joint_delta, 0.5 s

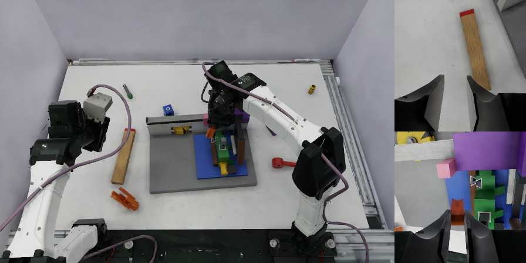R joints 36 108 100 -58 3 39, 338 -44 169, 37 21 -91, -2 -97 -24, 17. L joints 1 57 56 -44 9 21, 273 302 205, 71 -13 -69, -32 -93 -16, 30. Camera -168 9 954, 52 0 -86, -1 -100 0

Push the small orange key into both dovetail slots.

R535524530480627433483 L591548552435543474501
